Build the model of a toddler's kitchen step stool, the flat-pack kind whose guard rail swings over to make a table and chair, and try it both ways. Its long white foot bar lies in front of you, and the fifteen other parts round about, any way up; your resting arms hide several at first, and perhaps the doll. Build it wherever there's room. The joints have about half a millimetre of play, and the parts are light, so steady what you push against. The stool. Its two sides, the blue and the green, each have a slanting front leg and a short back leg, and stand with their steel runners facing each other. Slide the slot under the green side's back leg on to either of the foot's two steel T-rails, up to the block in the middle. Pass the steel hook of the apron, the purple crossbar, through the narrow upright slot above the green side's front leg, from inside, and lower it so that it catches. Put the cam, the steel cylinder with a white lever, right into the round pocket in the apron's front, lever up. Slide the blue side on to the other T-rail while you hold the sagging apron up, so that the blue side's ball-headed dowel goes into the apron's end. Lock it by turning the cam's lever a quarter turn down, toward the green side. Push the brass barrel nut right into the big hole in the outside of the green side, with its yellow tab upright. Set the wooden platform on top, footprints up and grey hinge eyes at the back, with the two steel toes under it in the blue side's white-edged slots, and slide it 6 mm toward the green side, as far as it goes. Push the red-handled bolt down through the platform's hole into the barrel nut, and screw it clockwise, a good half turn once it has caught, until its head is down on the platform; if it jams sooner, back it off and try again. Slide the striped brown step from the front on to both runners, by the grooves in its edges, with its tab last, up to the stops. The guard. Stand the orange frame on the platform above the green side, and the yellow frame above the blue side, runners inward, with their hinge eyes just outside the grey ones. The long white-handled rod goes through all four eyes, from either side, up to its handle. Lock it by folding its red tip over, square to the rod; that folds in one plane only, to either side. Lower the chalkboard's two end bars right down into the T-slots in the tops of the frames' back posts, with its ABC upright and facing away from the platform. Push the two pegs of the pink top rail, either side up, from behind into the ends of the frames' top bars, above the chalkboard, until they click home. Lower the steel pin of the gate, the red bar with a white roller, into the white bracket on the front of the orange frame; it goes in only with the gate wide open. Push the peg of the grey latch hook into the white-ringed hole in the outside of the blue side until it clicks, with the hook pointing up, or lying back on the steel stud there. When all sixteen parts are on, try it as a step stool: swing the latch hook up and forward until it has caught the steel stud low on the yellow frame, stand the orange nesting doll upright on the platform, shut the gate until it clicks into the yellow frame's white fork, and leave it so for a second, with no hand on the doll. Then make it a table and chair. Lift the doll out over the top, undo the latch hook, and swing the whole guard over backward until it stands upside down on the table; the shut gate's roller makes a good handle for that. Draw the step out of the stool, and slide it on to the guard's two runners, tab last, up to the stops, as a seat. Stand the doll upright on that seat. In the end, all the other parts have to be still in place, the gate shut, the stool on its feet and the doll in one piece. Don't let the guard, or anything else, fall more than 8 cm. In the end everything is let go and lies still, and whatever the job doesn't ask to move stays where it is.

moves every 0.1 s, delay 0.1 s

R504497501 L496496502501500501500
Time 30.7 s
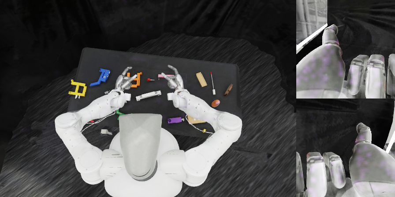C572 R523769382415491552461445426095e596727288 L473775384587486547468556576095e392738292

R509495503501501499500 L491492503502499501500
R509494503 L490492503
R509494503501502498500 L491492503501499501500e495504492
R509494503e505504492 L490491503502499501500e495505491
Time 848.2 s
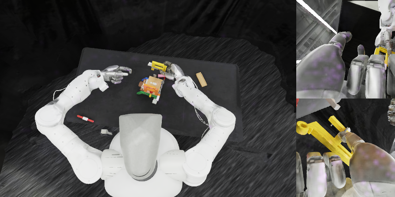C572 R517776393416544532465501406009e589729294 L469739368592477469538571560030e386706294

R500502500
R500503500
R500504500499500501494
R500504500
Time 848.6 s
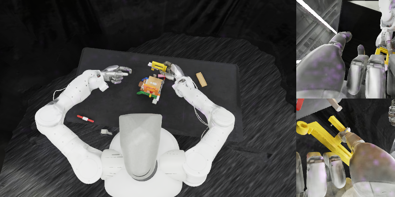C572 R517777393416544532465500406009e588730295 L469739368592477469538571560030e386706294

R500504500
R500504500
R500504500500501501494
R500503500
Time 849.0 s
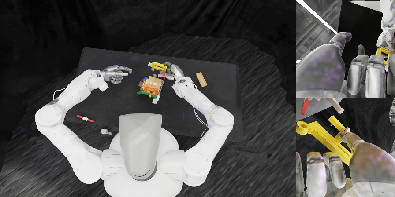C572 R517779393416543532465500406009e587731295 L469739368592477469538571560030e386706294

R500503500
R501503500
R500502500
hold
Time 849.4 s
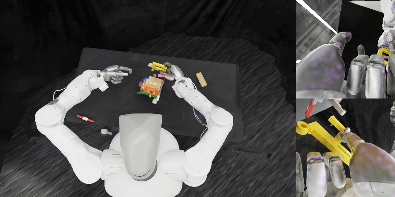C572 R518780393416543532464500407009e587731295 L469739368592477469538571560030e386706294

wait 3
R500500499
R500500497499500501494
R500500498
R500500498
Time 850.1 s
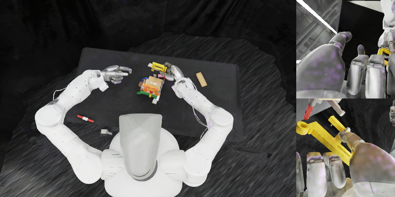C572 R517780393415542532464499407009e587732294 L469739368592477469538571560030e386706294

R499500496499501501494
R500500498
hold
hold
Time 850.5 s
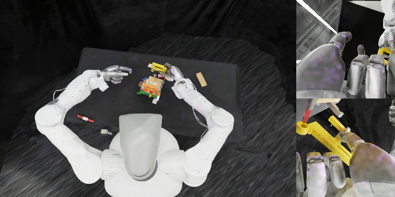C572 R517780392415542532463498407009e588732294 L469739368592477469538571560030e386706294

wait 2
R500500499
R500501498
R500501498
R499500497
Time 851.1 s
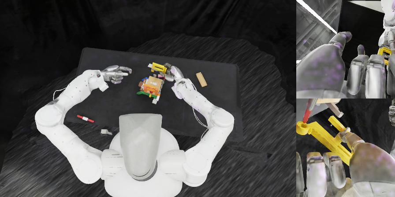C572 R517780391415542532463498407009e588731294 L469739368592477469538571560030e386706294

R499500496
R499501496
R499501497
R500501497
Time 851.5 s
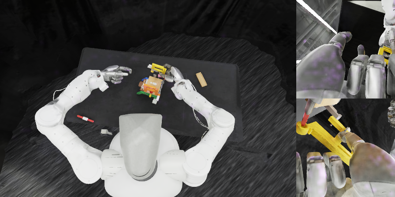C572 R517780390415542532463498407009e589731293 L469739368592477469538571560030e386706294

R500501496
R499501496
R499500498
R500500498
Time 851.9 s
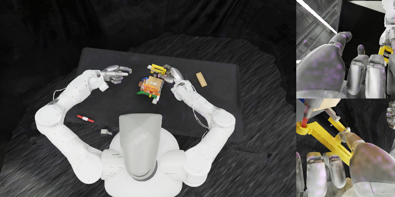C572 R516780389415542532463497407009e589731293 L469739368592477469538571560030e386706294

R499501496
R499501497
R500501497
R500500497
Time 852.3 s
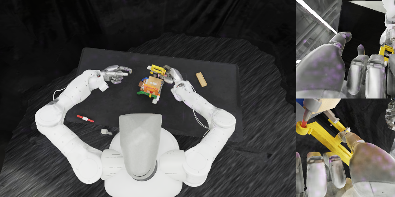C572 R516780388415542532463498407009e590731292 L469739368592477469538571560030e386706294

R500500497
R499500498
R499501498
hold
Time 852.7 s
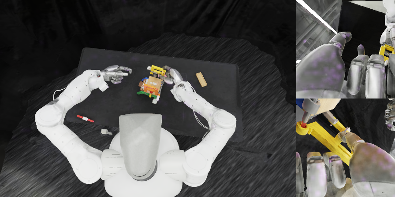C572 R516780387415542532463498407009e590731292 L469739368592477469538571560030e386706294

hold
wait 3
R500500499500499501494
R500500497
R499500497
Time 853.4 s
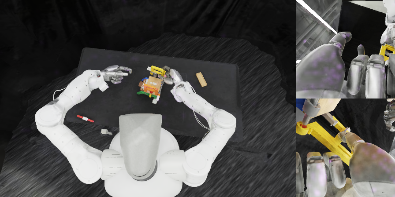C572 R515780386415541532464497407009e590731292 L469739368592477469538571560030e386706294

R499500497
R499500496
R499500496
R499500496
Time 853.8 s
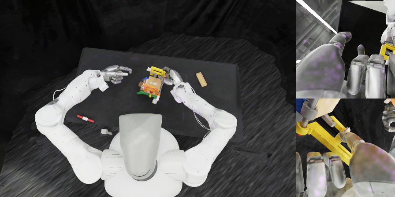C572 R515780385415541532464497407009e591731291 L469739368592477469538571560030e386706294

R499500496
R499501496
R499501497
R499500497
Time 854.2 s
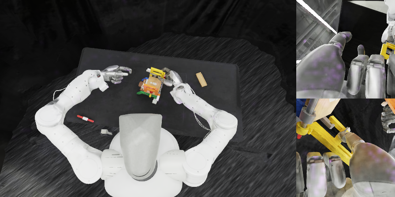C572 R514780383415541532464497407009e592731291 L469739368592477469538571560030e386706294

R499500497
R499500497
R499500497
R499500496
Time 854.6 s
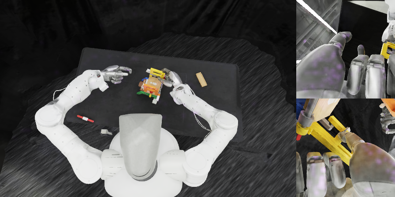C572 R514780382415541532464497407009e592731290 L469739368592477469538571560030e386706294

R500500497
R500501497
R499500497
hold
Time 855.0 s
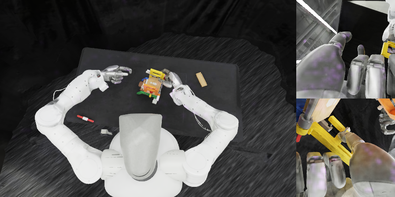C572 R514780381415541532464497407009e593731290 L469739368592477469538571560030e386706294

hold
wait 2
R499501500499500499494
R499501500499501498494
R498501501499501496494
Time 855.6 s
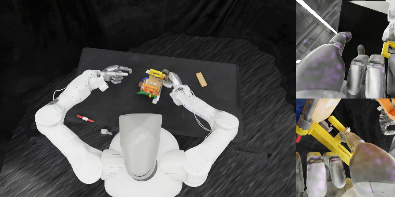C572 R514780381415542532464497407009e593730290 L469739368592477469538571560030e386706294

R497502501498500495494
R498502501498500496494
R499501501499501497494
hold
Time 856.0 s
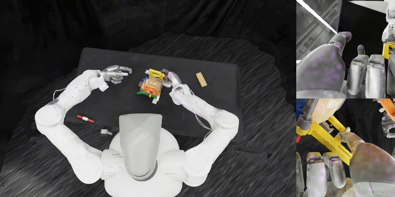C572 R513781381417547531463497407009e592729291 L469739368592477469538571560030e386706294

hold
hold
hold
R500501500499500500514
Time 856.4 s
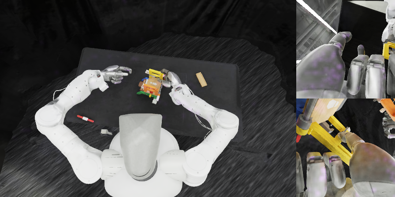C572 R513781381418548532463497407009e592729291 L469739368592477469538571560030e386706294

R500501500500500500510
R500500500500500500505
hold
hold
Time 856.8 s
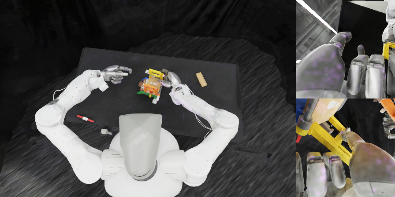C572 R513781381418548531463497407015e592729291 L469739368592477469538571560030e386706294

hold
R501500499500500500518
R502501499500500500518
R503502498500500500510
R503502497
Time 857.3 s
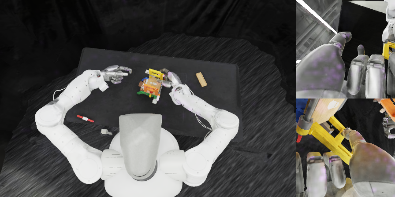C572 R513781381418548531463497407030e593729291 L469739368592477469538571560030e386706294

R501501498
hold
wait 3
R502497499
R505494498
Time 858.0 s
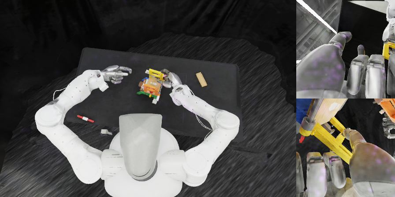C572 R514781380418548531463497407031e593728290 L469739368592477469538571560030e386706294

R508491498
R508489498
R508488498
R507491499
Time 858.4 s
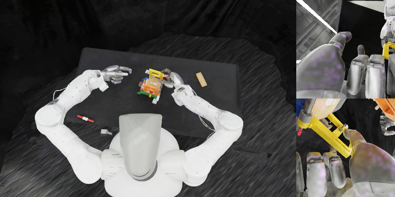C572 R517778379418548531463497407031e596726288 L469739368592477469538571560030e386706294

R505490500500499499500
R504487499499498499500
R504486499499498499500
R504486500500498499500
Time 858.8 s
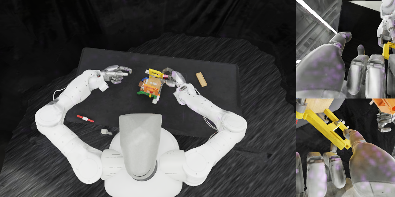C572 R519773378418549529465497406031e598723287 L469739368592477469538571560030e386706294

R504486500500498499500
R504490500
R503490500499497499508
R502487500499495499508
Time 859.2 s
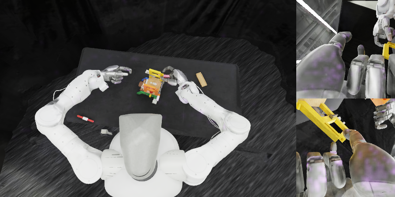C572 R520768378418550526468497405033e600720285 L469739368592477469538571560030e386706294

R502485501500494499500
R502485501499494498500
R502485501499495498500
R502488501499496499500
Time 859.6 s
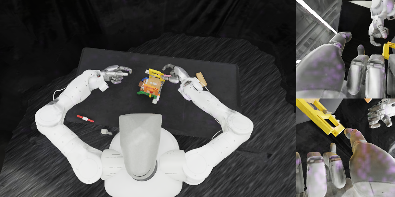C572 R521762378417552518476496403038e601717285 L469739368592477469538571560030e386706294

R503490501498490497509
R504489501497484495509
R503498501498485495512
R503509501498488496509
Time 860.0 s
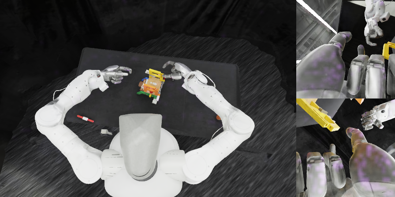C572 R522758378418557503492493401047e600714287 L469739368592477469538571560030e386706294

R502513501498489496505
R501513501499491497505
R501514500499494498505
R501514500499495499500
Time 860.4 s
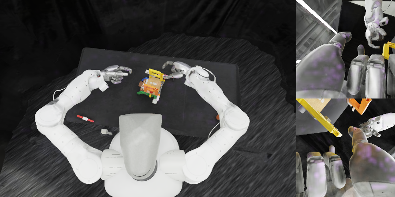C572 R523763379421561490506491401056e596715292 L469739368592477469538571560030e386706294

R501514500499495499500
R500514500499495498500
R500514500499495498500
R500512499499495499500
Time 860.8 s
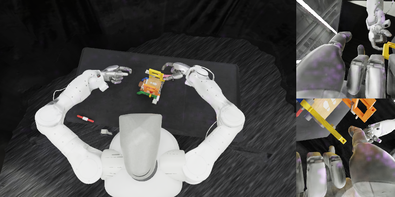C572 R524769379424562483513490401057e593717295 L469739368592477469538571560030e386706294

R501512499499496499500
R501512500
R500512500499498499500
R500510500499497499500
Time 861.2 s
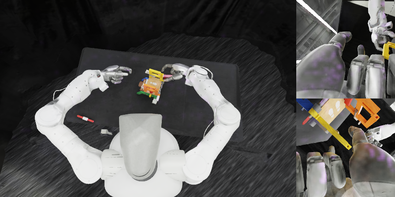C572 R524774379425563479518488402057e590719297 L469739368592477469538571560030e386706294

R500509500
R500509500500498499500
R500508500
R500507500
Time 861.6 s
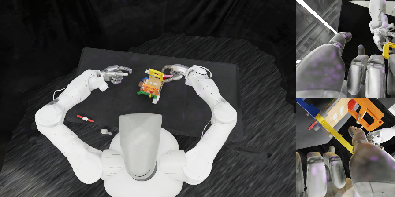C572 R524778379427564476521488403057e587720299 L469739368592477469538571560030e386706294

R500506500500499500500
R500505500500498499500
R500505500e497509500
R500505500e498510499
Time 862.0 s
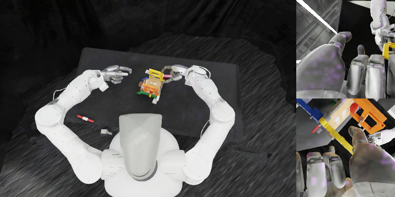C572 R524781379428564475523488403057e586722299 L469739368592477469538571560030e386706294

R501505500499499500500
R500502500
R500502500
R500504500
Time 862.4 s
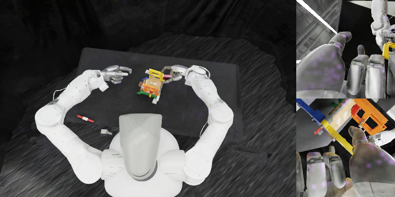C572 R524782379428564474524487404057e585724299 L469739368592477469538571560030e386706294

R500504499
R500504500
R500504500500499500500
R500504500
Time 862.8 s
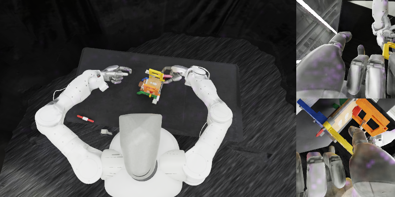C572 R524784379428564473524487404057e584725300 L469739368592477469538571560030e386706294

R500503500e498507499
R500503500e498508498
R500504500499499499500
R500503500
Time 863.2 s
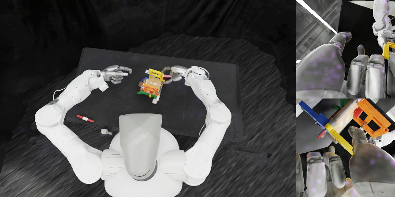C572 R524785379429564472525487404057e583727300 L469739368592477469538571560030e386706294

hold
hold
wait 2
R498504498
R496509495
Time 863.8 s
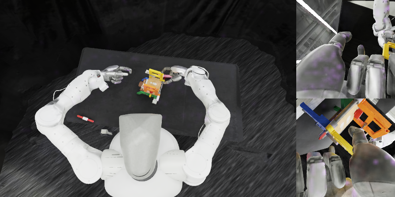C572 R524786379429565472526486404057e582727300 L469739368592477469538571560030e386706294

R495512494
R495512494
R495510495
R494506497
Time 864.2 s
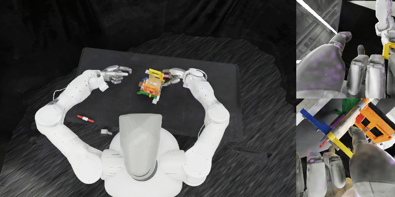C572 R522790377429564471526486404057e582729299 L469739368592477469538571560030e386706294

R492502498
R492498500
R492496502
R492495503e499504499
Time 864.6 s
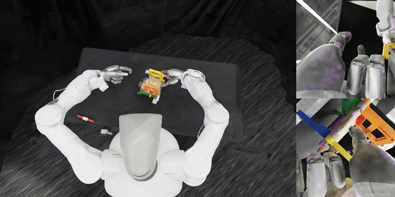C572 R519791376429565471526486404057e582730299 L469739368592477469538571560030e386706294

R493496502e499505499
R495498501
R495499502
R494499502
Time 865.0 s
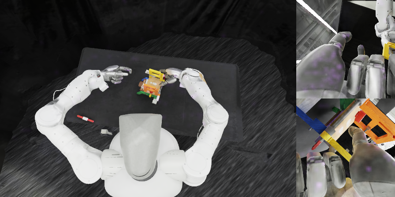C572 R516789377429565471526486404057e581731300 L469739368592477469538571560030e386706294

R494498502
R496498502
R496499502
R496500502
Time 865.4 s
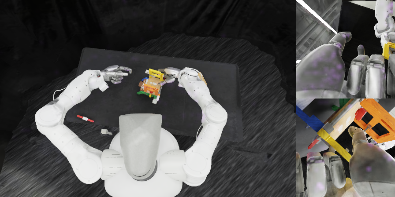C572 R514789378429565471526486404057e580731300 L469739368592477469538571560030e386706294

R496499501
R497499501
R497499502
R498500502
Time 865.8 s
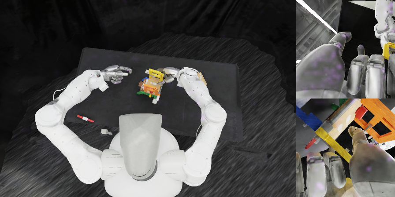C572 R513789378429565471526486404057e579731301 L469739368592477469538571560030e386706294

R497500501
R497500501
R497500501e498506498
R497500502e498506498
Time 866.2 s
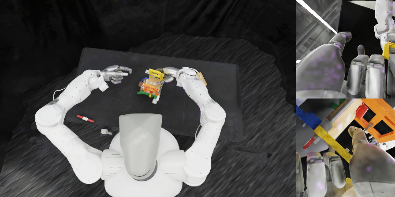C572 R512789378429565471526486404057e578731301 L469739368592477469538571560030e386706294

R497501501
R497501501
R497501501
R497501501
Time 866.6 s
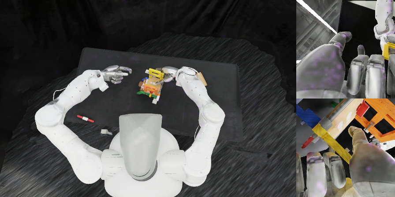C572 R510789379429565472526486404057e577733301 L469739368592477469538571560030e386706294

hold
hold
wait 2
R501500499
R503499499
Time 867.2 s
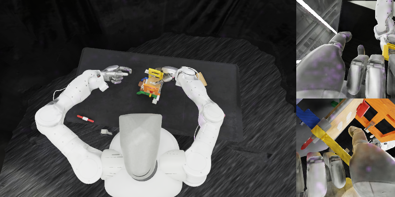C572 R510789379429565472526486404057e577733301 L469739368592477469538571560030e386706294

R506498500
R508498500
R507498500
R506498500
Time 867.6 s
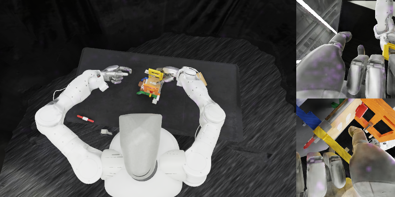C572 R512788379429565471526486404057e578732301 L469739368592477469538571560030e386706294

R505498500
R504498500
R503498500
R504498500
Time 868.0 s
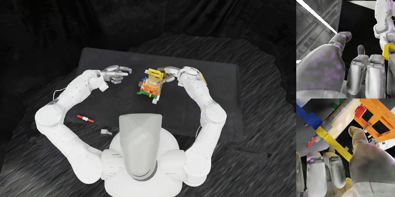C572 R514788379429565471526486404057e579732300 L469739368592477469538571560030e386706294

R504499500
R504499500
R504499500
R505499500
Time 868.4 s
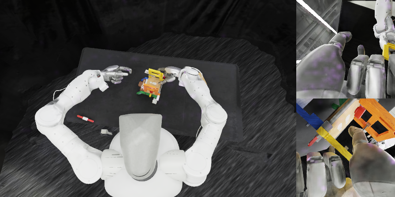C572 R515788379429565471526486404057e580732300 L469739368592477469538571560030e386706294

R504498500
R504498500
R504499500e502504496
R504499500e502505496
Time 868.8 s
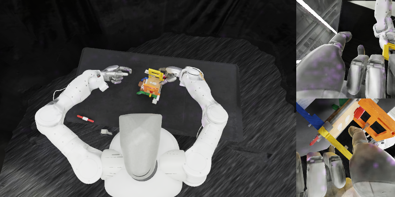C572 R517787378429565471526486404057e580731299 L469739368592477469538571560030e386706294

R504499500
R504499500
R503499500
hold
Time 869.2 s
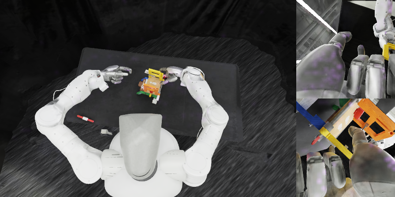C572 R518787378429565471526486404057e581732299 L469739368592477469538571560030e386706294

hold
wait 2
R504495502501501501500
R508491504
R507492505501502500500
